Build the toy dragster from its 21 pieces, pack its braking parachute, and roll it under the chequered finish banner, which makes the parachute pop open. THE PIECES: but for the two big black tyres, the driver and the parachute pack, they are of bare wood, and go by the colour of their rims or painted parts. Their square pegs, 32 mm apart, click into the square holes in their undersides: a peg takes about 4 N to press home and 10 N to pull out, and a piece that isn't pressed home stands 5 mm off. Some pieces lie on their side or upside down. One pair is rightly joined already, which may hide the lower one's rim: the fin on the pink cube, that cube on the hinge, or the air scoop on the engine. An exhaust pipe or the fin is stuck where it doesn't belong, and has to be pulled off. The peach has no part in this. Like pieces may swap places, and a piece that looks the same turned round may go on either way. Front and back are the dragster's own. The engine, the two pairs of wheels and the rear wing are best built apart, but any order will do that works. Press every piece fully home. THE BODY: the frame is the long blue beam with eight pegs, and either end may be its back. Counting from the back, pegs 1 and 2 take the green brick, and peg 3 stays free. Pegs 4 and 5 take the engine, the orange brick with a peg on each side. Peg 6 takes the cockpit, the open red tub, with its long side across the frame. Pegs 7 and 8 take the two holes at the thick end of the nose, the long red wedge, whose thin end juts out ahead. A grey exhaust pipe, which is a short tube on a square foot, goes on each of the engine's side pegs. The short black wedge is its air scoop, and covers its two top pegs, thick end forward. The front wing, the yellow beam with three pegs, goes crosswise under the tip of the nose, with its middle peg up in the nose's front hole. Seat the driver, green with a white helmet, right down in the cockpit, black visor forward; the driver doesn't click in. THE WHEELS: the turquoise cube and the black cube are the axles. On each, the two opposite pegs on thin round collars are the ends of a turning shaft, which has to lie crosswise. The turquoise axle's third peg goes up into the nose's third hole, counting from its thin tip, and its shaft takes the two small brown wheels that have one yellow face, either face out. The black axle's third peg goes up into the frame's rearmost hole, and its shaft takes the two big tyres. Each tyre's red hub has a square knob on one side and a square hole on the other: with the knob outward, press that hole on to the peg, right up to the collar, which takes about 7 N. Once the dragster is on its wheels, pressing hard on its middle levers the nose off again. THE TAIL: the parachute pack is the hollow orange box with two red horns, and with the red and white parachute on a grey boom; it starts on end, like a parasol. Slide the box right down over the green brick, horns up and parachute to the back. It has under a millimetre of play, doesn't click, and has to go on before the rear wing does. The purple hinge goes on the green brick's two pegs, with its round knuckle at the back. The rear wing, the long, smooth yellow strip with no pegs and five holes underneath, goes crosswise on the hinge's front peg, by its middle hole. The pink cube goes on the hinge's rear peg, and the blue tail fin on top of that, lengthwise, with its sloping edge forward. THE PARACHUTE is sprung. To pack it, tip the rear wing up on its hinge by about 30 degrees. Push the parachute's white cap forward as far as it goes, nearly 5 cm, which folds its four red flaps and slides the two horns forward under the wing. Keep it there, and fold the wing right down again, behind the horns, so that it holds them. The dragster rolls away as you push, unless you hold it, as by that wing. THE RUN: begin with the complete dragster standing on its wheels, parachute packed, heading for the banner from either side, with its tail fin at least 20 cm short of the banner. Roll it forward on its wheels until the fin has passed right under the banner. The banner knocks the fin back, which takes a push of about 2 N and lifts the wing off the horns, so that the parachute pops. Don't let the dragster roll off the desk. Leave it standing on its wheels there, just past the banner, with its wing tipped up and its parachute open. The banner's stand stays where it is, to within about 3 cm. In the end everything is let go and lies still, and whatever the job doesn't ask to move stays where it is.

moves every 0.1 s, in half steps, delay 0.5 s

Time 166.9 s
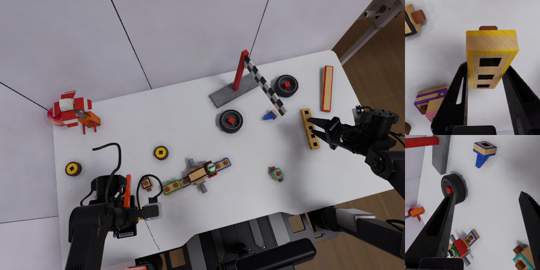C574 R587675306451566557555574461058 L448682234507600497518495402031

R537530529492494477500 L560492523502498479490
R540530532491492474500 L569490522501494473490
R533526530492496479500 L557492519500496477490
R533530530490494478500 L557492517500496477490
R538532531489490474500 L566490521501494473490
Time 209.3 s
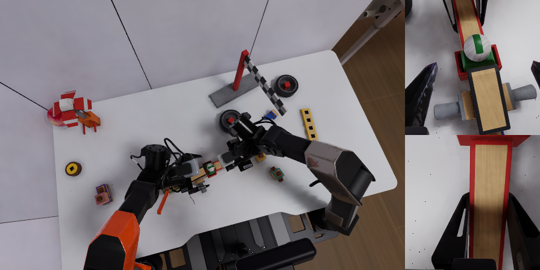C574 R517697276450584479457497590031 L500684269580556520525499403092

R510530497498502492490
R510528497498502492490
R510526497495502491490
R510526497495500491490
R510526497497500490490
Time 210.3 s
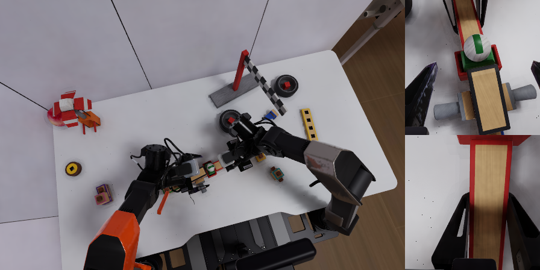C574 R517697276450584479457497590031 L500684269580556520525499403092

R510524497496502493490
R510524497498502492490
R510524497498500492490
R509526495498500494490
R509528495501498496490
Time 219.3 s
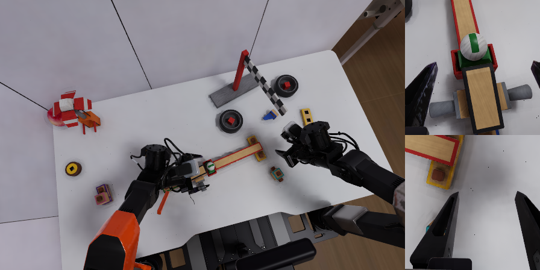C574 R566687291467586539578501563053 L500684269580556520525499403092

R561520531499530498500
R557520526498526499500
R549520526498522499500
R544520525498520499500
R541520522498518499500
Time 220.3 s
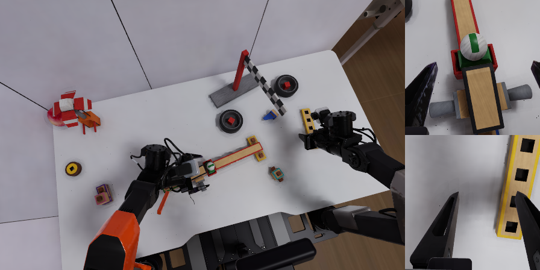C574 R592693304488587549597500523053 L500684269580556520525499403092

R516508512500506500500
R516508512500506500500
R515508510500506500500
R515508510
R510504506
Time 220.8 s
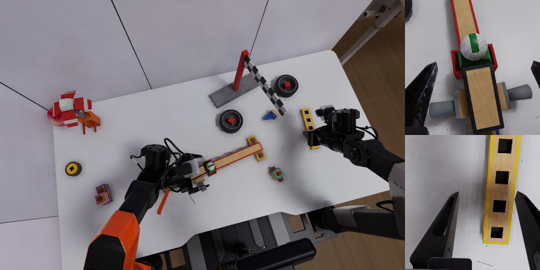C574 R596695307492587548599500516053 L500684269580556520525499403092

R505504503
R502502501
hold
hold
R502502501
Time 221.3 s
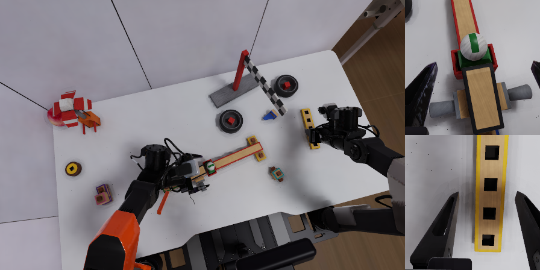C574 R599696309493587549599500513053 L500684269580556520525499403092

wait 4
R504508505 L485496506495494497500
R505518511500502500500 L473490514490488494500
R505530511 L456486523483482492500
R502536508 L448482529480480489500
R501532504 L441482533476478488500
R501526502 L437480534476476488500
R500514500498502501460 L437480534474474489500
R500502500500502500460 L440480531473474487500
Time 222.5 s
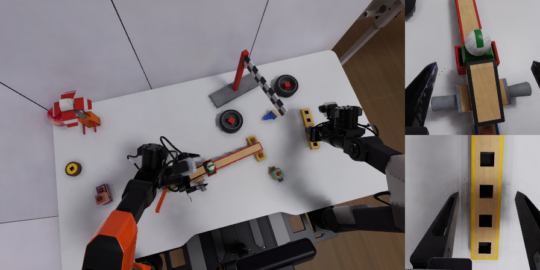C574 R600698311494586550599500512053 L497683270581555521529494404092

R500498500502500499461 L444480528475476486493
R500498500502500499470 L445482528475476486493
R500498500500500500469 L447482525473476487491
R500498500500500500469 L450482522473478487495
R500478500 L454482521475478484493
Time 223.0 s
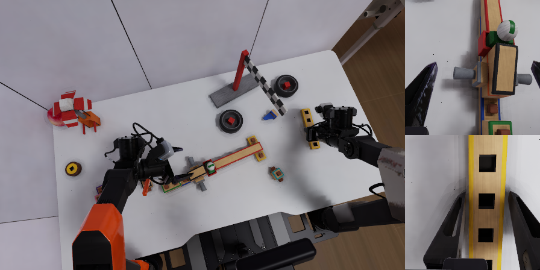C574 R600703312494587549599500512035 L485678276582551524544470415092

R500458500 L456482521475478484495
R495448497505504509490 L459484516475480484494
R492446492510508520490 L461484515475480484500
R485452483508510529490 L464486514473480485494
R482456480507512533490 L468484511473480485495
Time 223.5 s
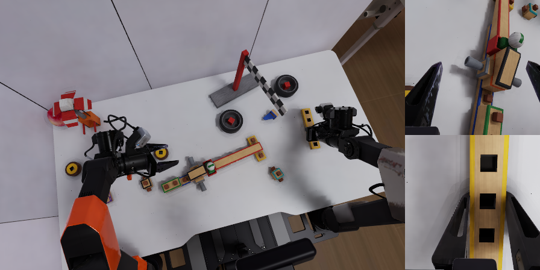C574 R600703312494587549599500512031 L473674281583547529553446434081

R475460478505512534490 L472484510475480484493
R471464477503512534490 L473484508475480484495
R460466476501508535490 L478486504474482482493
R454468476500506535490 L480486503474482482495
R447468475498504536490 L484486500475482484493
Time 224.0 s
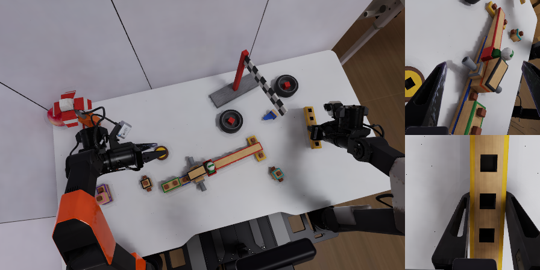C574 R597694310483584551599516507031 L465670285584543532553426459072

R443470474498502536490 L487484499477484484495
R439472475495502535490 L493484496476484482493
R434476473491500534490 L495486495474484482495
R428476472489498534490 L498488492474484482492
R424478473487498535490 L502488491474484482494
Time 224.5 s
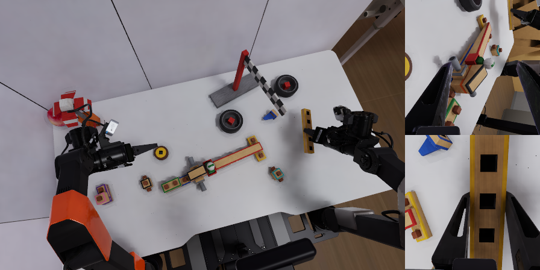C574 R588687305463577552589546496031 L460666286585538536545412487062

R422480472486496531490 L509490489476486482495
R421482470483494530490 L515490487479488483500
R444488478491494519490 L512494490487494489500
R445492480490494517490 L515494487487496489500
R433492477484496523490 L517494487479492485500
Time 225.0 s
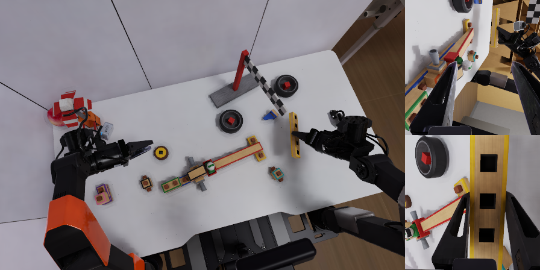C574 R574682299442566548570570487031 L459663285585534540530406516051

R445494480486494518490 L515496487484492488500
R442496477483492515490 L519494486487494489500
R431494478481492520490 L523494485482492486500
R438492480486492516490 L521496486484494488500
R438496480483492515490 L522498483487494489500
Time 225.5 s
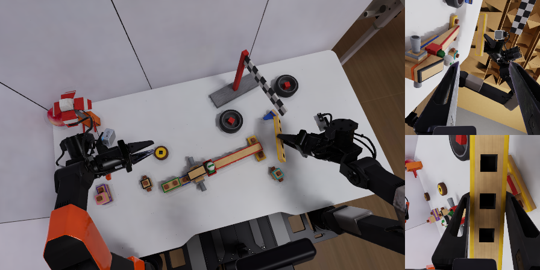C574 R559678295429557541553582478031 L462661283586530542515408535048

R430494478480492518490 L525498485482492488500
R436494480483490515490 L524498483485494492500
R434496479481490514490 L526498482487494489500
R428494479477490515490 L531498483484494486500
R432494480483490513490 L528500482487496489500
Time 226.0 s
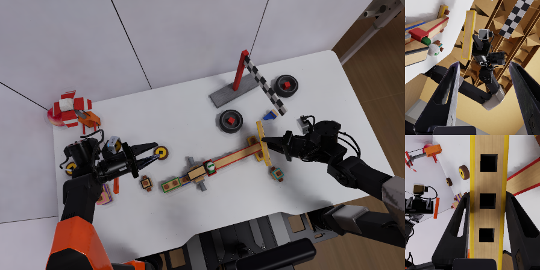C574 R545676291419550531540586468031 L466660281586527544502413550048

R432498480480490512490 L530500481485496490500
R426494479477490513490 L534500480482494486500
R433494481480488512490 L534500480487494489500
R433498481482488509490 L536502480487496491500
R426496481478488510490 L538500479484496488500
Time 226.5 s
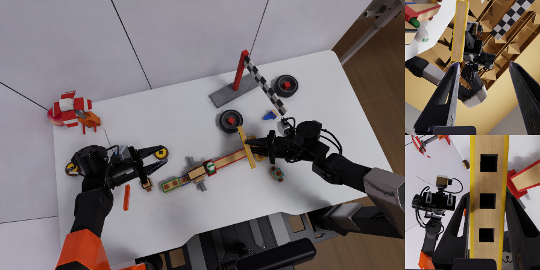C574 R530673287411542519530584455031 L472659278586524546489423562048

R430496480480488510490 L534500480487496489500
R429498483479488508490 L529502484492498492500
R424496482477488506490 L525502485492498494500
R429494483479488508490 L522502488492498494500
R437498484481488505490 L512500490
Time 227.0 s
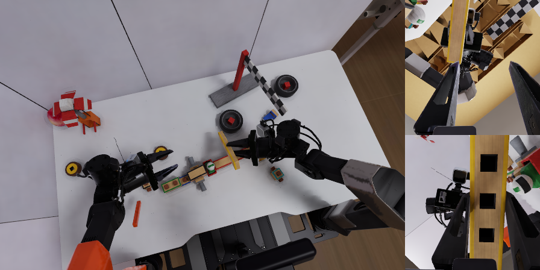C574 R515671284406534506525578442031 L479659274585522547477435572048

R446500486485488504490 L505500495
R453500488487490504490
R462502490488492501490
R468502490490494501490
R479500491494496500490
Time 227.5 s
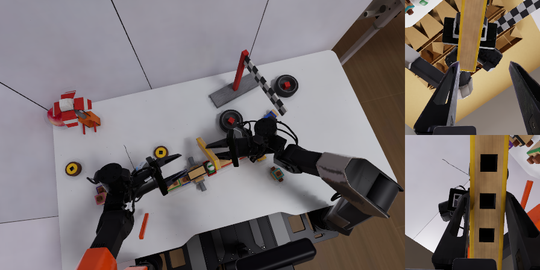C574 R499668281404527493524568431031 L485659271585520548470443577048

R483500490496496501490
R483498490494496502490
R481498491494494502490
R481498491494494502490
R481498493494496500490
